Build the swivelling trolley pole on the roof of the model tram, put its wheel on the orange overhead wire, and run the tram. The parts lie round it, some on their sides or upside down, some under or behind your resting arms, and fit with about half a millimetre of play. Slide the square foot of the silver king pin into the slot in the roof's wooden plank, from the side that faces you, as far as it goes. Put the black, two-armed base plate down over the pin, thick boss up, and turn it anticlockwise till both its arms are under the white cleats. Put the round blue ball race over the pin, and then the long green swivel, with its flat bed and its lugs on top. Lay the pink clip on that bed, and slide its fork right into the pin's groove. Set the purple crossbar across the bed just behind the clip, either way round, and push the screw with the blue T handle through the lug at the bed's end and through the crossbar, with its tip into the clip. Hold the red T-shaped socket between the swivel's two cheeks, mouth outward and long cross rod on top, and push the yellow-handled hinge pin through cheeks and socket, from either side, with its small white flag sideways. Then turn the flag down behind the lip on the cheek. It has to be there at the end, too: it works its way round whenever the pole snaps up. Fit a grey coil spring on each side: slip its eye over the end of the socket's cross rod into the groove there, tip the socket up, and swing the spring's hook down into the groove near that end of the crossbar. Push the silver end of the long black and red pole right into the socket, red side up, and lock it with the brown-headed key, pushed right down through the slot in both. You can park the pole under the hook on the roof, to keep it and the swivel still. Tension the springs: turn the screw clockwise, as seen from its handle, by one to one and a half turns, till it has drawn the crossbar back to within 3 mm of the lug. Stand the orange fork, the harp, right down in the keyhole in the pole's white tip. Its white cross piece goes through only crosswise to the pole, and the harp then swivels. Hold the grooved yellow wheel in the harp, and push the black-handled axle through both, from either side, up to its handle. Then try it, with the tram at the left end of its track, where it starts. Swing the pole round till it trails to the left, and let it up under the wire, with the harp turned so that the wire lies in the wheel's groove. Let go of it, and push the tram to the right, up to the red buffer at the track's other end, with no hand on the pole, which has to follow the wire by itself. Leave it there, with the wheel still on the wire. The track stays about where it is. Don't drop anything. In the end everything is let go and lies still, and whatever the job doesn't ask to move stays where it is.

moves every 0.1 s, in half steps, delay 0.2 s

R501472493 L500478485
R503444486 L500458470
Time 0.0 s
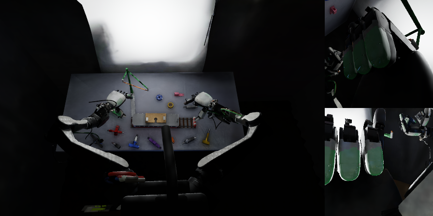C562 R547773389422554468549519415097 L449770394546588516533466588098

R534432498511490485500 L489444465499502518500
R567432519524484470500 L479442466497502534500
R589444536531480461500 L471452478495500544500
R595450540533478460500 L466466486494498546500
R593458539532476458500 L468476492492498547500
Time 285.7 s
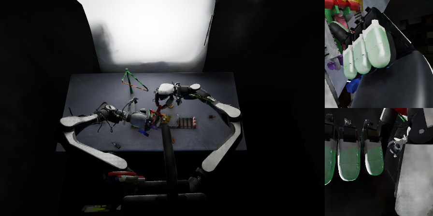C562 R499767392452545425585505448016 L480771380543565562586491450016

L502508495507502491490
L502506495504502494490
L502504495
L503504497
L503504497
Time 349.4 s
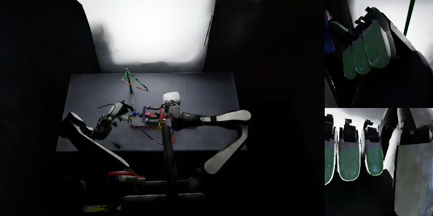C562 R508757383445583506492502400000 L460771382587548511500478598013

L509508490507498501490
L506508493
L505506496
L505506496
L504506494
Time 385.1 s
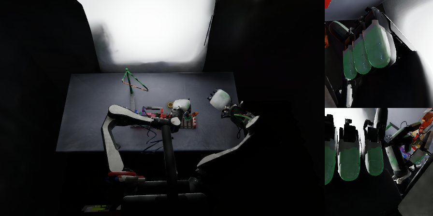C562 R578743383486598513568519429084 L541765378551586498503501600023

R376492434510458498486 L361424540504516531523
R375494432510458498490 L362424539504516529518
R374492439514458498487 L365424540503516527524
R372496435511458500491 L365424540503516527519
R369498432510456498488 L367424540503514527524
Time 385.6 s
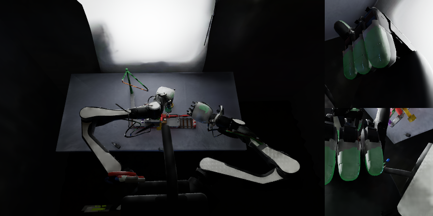C562 R549742367482598512588522458067 L510749385522597494522501598043

R364498432511452500492 L369426539503514527519
R360508438508450499491 L368428537503512527524
R358520439503450497495 L369430534501512528519
R357536450502446495493 L387440527501510523520
R355548456501444493495 L407452522501508517515
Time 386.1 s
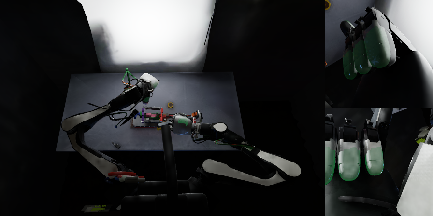C562 R521744353480598510597520491053 L479733393490599495540508591067

R354564465497446493494 L438468513498504512514
R352574474499446492500 L458478509499502507510
R347584472499444492500 L479488502499502503508
R339590469499442492500 L494496501499500498506
R335596466499440492500 L498498501499498498505
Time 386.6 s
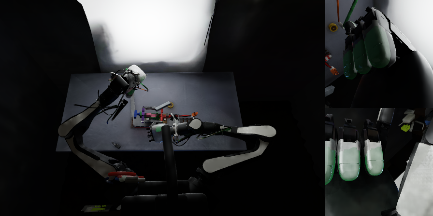C562 R494755347484599504596514526045 L462724397476597497544513589082

R333598465501440491500
R330600464500440489500
R329600462502440488500
R331598461502442488500
R335598460502444488500
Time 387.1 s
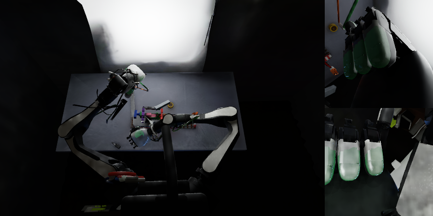C562 R466773346491600501581507558045 L461724397476597497544514589084

R356582459502452490500
R379568461501460491500
R416542462498472494500
R447524468497482497500
R473510479497492499500
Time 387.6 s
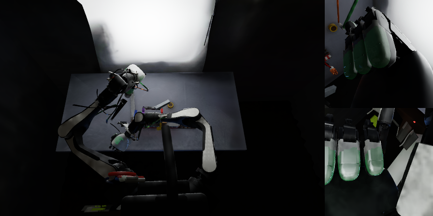C562 R438791343499600502559499581045 L461724397476597497544514589084

R488504492
hold
hold
hold
hold
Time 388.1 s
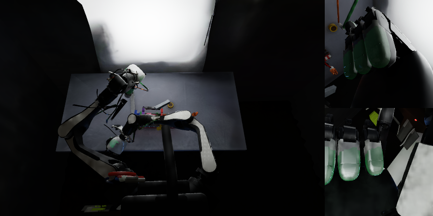C562 R434793339500600500553500584045 L461724397476597497544514589084

R501506502500498500488
R501512502500496500488
R503516501500494500492
R500518496500494500500
R499516494500494500500
R500514496497494499500
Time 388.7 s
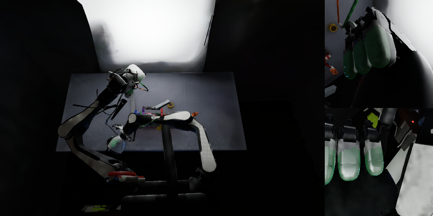C562 R434795341500600501552499585034 L461724397476597497544514589084

R500512496
R498514496
R498514494
R499514494
R499514494
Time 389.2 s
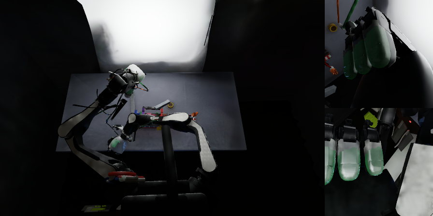C562 R434799341500600501550499587034 L461724397476597497544514589084

R498514494
R498510496
R500500500
hold
hold
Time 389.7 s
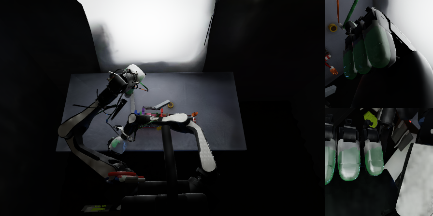C562 R434800341500600499550501587034 L461724397476597497544514589084

hold
R499504498500500500487
R499508498500500500487
R500506496500500500471
R499504494498500501477
R499502494498500501489
R500502496500500500489
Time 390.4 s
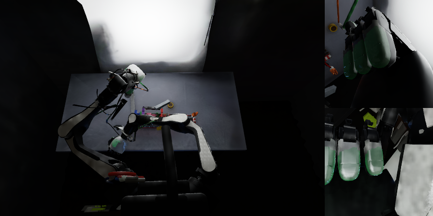C562 R434801341500600500550500587015 L461724397476597497544514589084

R499502494499500498489
R500486500
R500468504
R500456504
R498452505
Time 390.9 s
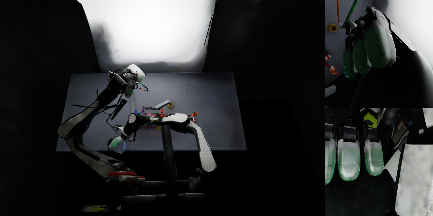C562 R434800341501600499550500586015 L461724397476597497544514589084

R502468510
R503486507
R502494506
R502498504
R502498504
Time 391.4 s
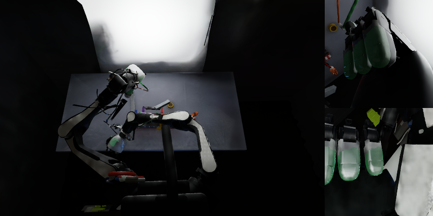C562 R434793340500600500549500587015 L461724397476597497544514589084

R502496504
R502498504
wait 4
R517482508501504502490
R532464514502508504490
R564436532501514506490
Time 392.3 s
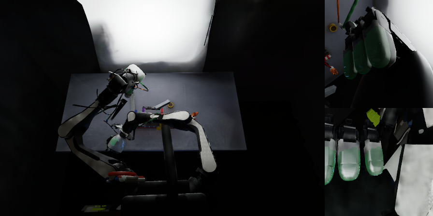C562 R434793341500600500550500587015 L461724397476597497544514589084

R583414551501522508490
R599400564501526508490
R606398570503528507490
R607398567503526507490
R608396565501526508490
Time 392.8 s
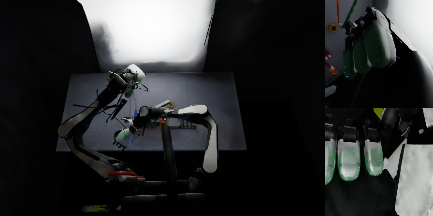C562 R449777346496600499560503580015 L461724397476597497544514589084

R607398563501526508490
R609398562501528508490
R608398560501526508490
R608396558502526510490
R608400560502528510490
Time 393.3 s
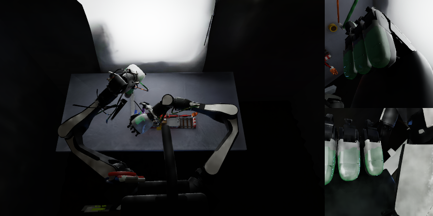C562 R471753359490599501574507567015 L461724397476597497544514589084

R610404559502528510490
R618418563502530510490
R624428566502532510490
R632450570500532511490
R637466570501532513490
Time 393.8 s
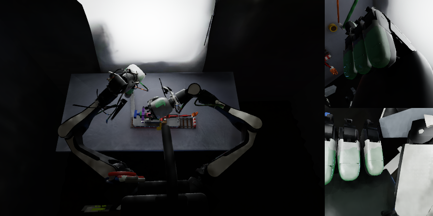C562 R495731371483598504585513551015 L461724397476597497544514589084

R643486574500536511490
R645498570499538509490
R645502570498538512490
R645500569498536512490
R645500569498536512490
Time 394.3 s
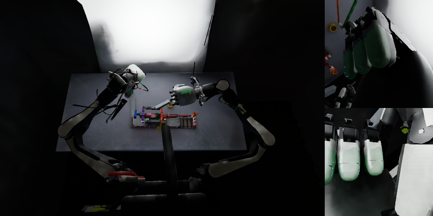C562 R522725385478597509593518531015 L461724397476597497544514589084

R644502567498534512490
R622502556498530510490
R603502547497526508490
R566500533498516505490
R540500522499510503490
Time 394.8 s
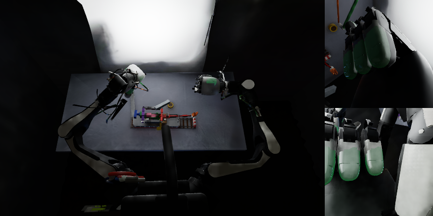C562 R555725402472595516596528504015 L461724397476597497544514589084

R517500510
R506500504
hold
hold
L525500507503502501490
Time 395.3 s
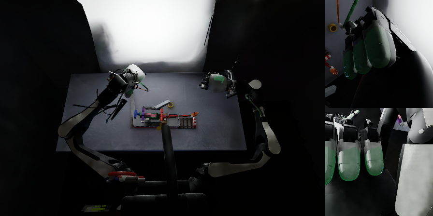C562 R563725405471594517595530497015 L461724397476597497544514589084

L551502513505502502490
L593500525509502505480
L626502531509502507483
L648500537513504510490
L657502535515506509500
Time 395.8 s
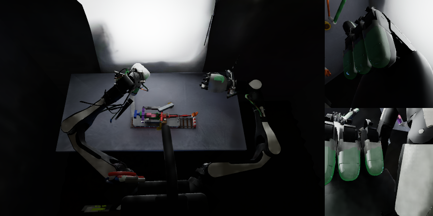C562 R563725405471594517595530497015 L467724399477597498541511591075

L655526532515506509500
L650548529512506508500
L619590519508506508500
L589620510505504507500
L557642502501504506500
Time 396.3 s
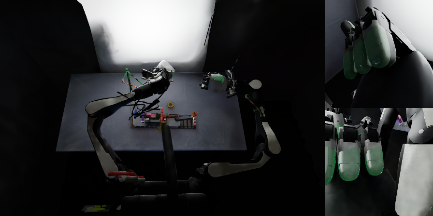C562 R563725405471594517595530497015 L501728410472595511539501592065

L535650500498502505500
L526648500
L524648501
L528648499499504503500
L530648498
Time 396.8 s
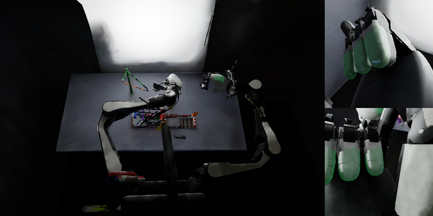C562 R563725405471594517595530497015 L512760413470595513538499592065

L524628496500502504500
L522608495
L520574496
L517550495
L512524497
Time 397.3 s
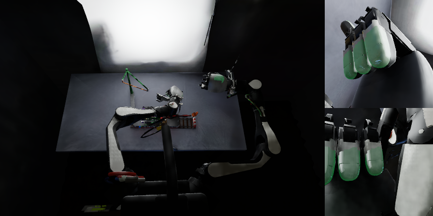C562 R563725405471594517595530497015 L516790413468594513539500592065

L506512498
L504504498
L503502497
L503502497
L503502497
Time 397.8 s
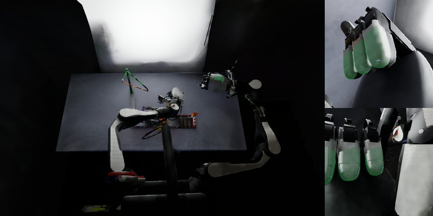C562 R563725405471594517595530497015 L517793414468594514539500592065

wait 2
L499508498500502500488
L497514499500504500488
L495518498500504500491
L492516501
L491516504498502501500
L491516504498504501500
L493510503
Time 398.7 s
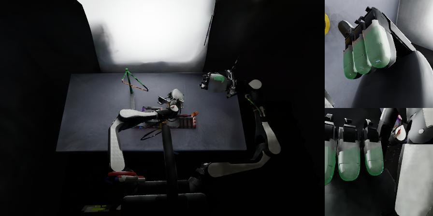C562 R563725405471594517595530497015 L518796413469594515542500591054

L497510499
L502510499
L502510499
L502512499
L502514499
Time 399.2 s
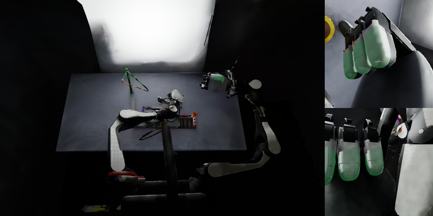C562 R563725405471594517595530497015 L517799413469594515543500590054

L500500500
hold
hold
hold
hold
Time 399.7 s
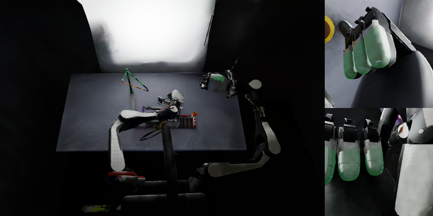C562 R563725405471594517595530497015 L518799414468594515543500590054

L502502499500500500487
L502502499500500500487
L500502500500500500460
L497500499501498502460
L497500499501498502467
L498500501503500501467
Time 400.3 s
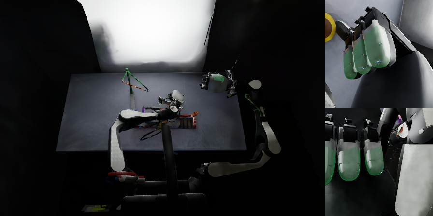C562 R563725405471594517595530497015 L518799413469594515544500590036

L500500500502500499467
L496484502
L493466505
L497456503
L496450511
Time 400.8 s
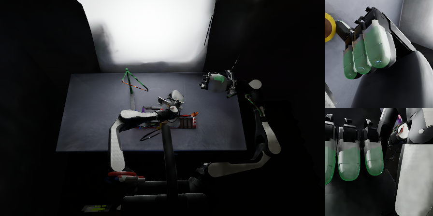C562 R563725405471594517595530497015 L518799412469594514543501590036

L498464510
L498484505
L497494503
L499496503
L499496503
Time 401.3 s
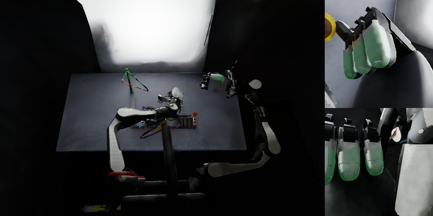C562 R563725405471594517595530497015 L518792413469594515544500590036

L499496503
hold
R502506495507498495490
R507512491514496487490
R508526479506498484490
R514536472500502485490
R513530475480510500490
R509522481462518514490
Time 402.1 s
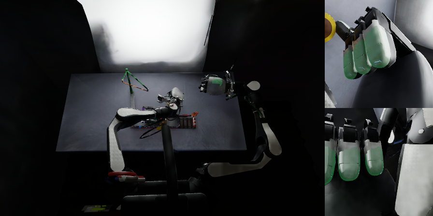C562 R563728403477595522597523502015 L517792413469594515543500590036

R507514491457522521490
R508516494457524521490
R509514496458524518490
R506516493458524518490
R505514496458524518490
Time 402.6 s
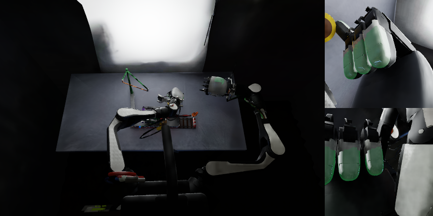C562 R565733398467594495592531478015 L517792413469594515543500590036

R506516493455524517490
R505514496457526516490
R505514496459526515490
R507514495459526515490
R507516495457526516490
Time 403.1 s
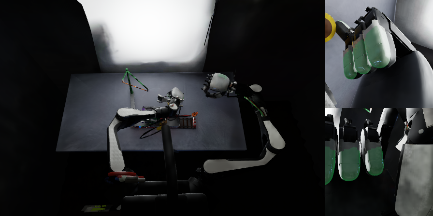C562 R566736396451582472581532451015 L517792413469594515543500590036

R506516493456526514490
R506516493456526514490
R504516494458526514490
R503518492456526514490
R505516491458528514490
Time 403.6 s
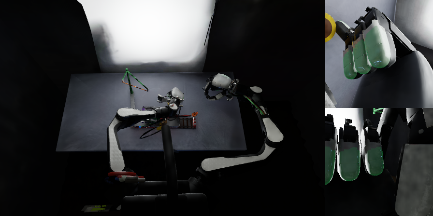C562 R566738394432560457563518425015 L517792413469594515543500590036

R509514492458528514490
R510514493458528514490
R507516491458528514490
R507516491458530514490
R506516489458530514490
